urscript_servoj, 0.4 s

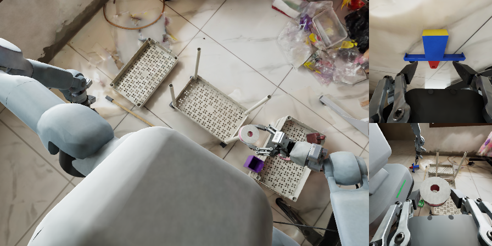R joints -58 9 5 115 42 0 -60, 284 -135 416, -5 84 -54, 100 7 1, 68. L joints 19 -5 90 -82 -108 40 0, -14 542 87, -43 -12 -89, 26 -97 0, 86. Camera 91 18 1181, 14 8 -99, 52 -85 0
servoj([-1.0168, 0.1610, 0.0794, 2.0138, 0.7415, 0.0082, -1.0513]) # right
rq_move(84) # right
servoj([0.3254, -0.0933, 1.5777, -1.4301, -1.8924, 0.6990, -0.0009]) # left
rq_move(38) # left

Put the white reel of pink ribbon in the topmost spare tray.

servoj([-1.1676, 0.1586, 0.0982, 1.7849, 0.8547, 0.3041, -1.0748]) # right
rq_move(179) # right
